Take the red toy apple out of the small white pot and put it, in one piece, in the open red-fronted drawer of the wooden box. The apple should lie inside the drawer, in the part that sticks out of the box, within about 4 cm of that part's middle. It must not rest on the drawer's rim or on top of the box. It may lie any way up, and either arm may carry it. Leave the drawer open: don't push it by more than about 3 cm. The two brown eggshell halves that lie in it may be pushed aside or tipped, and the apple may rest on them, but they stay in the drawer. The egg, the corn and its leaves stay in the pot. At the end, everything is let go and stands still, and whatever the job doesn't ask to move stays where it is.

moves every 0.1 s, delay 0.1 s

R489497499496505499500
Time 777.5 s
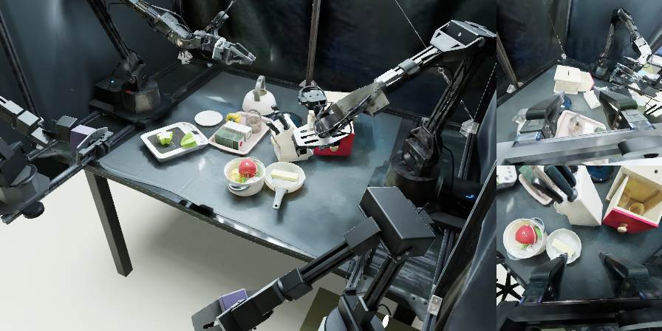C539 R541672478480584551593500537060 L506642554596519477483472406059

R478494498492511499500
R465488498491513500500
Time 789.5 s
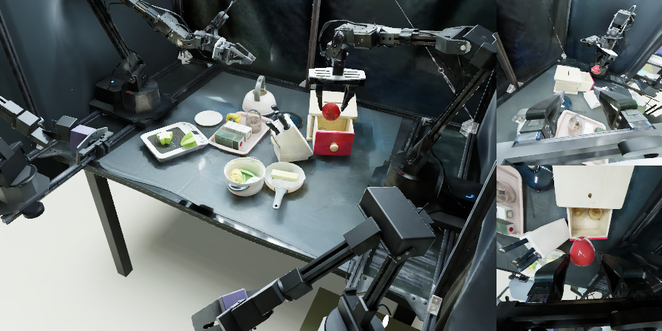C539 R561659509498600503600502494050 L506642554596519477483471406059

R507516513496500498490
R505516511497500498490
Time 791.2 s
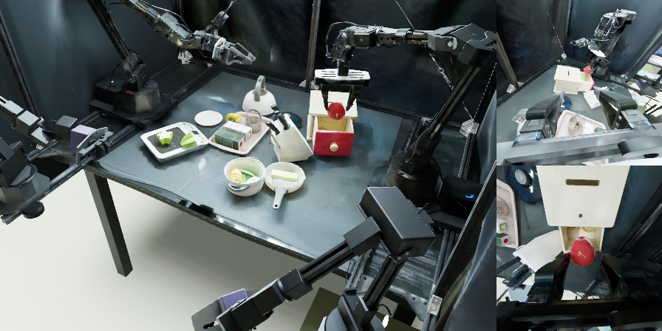C539 R566663516498600502600502494050 L506642554596519477483471406059

R499508500497500499490
R498508500497500499490
R498508500497500499490
R498508500497500499490
R498508500497500499490
R499508500497500498490
R499508500497500498490
R498508500497499499490
R498508500497499499490
R498508500497500499490
R498508500497500499490
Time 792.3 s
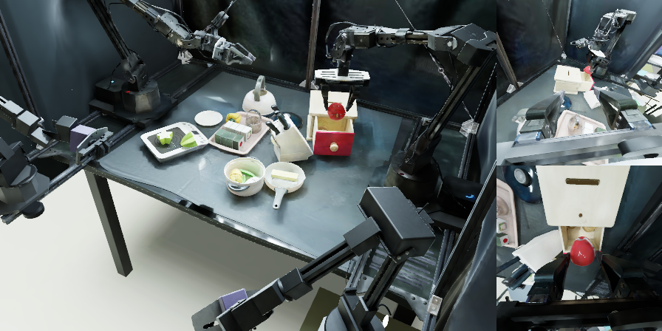C539 R566663516498600502600502494050 L506642554596519477483471406059

R498508500497500499490
R499508501
R499508501
R498508500
R498508500497500499490
R498508500497499499490
R498508500498499498490
R499519502498499498490
R500530503497499499490
R500539502497499499490
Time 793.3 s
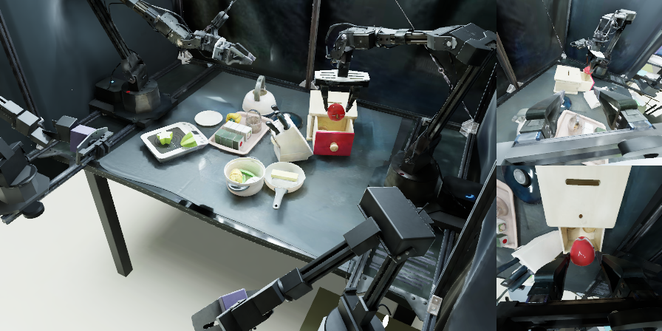C539 R566667517498600502600502495050 L506642554596519477483471406059

R500540501497499499490
R500537499497500498490
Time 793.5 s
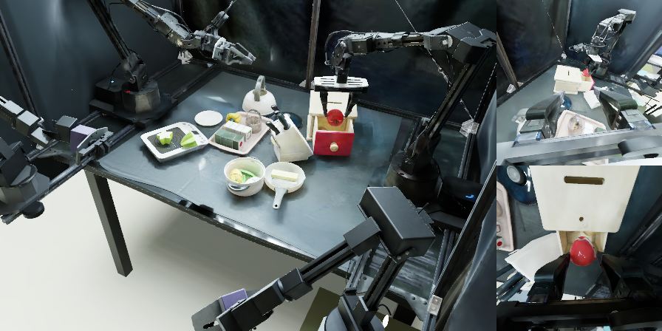C539 R566671517498600502600502495050 L506642554596519477483471406059

R500528499497500498490
R500524498497500498490
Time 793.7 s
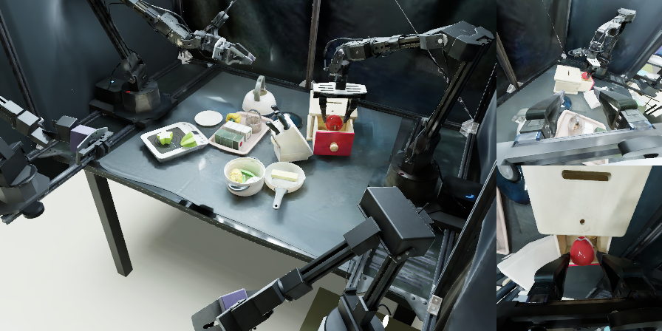C539 R566676517498600502600502496050 L506642554596519477483471406059

R500523498497500499490
R500523498497500499490
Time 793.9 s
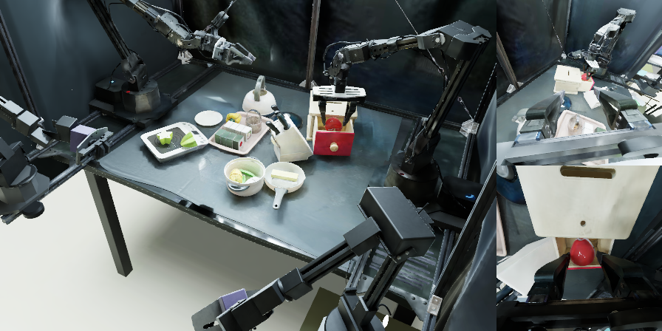C539 R566679517498600502600502496050 L506642554596519477483471406059

R500521498497500498490
R501518498497500498490
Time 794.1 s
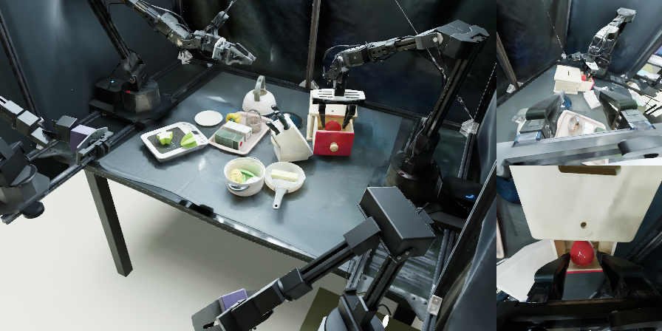C539 R566681517498600502600502496050 L506642554596519477483471406059

R501516497497500499490
R501516497497500499490
